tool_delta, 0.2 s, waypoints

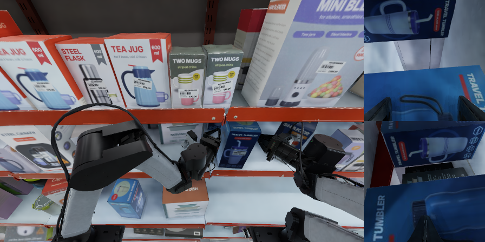R 291 380 367, -51 9 85, -3 99 -12, 0. L 136 397 379, 55 -5 84, 1 -100 -6, 60. Camera 883, 0 64 77, 100 1 0

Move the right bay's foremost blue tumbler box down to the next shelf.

R500510500498502504500 L498500500500499500501
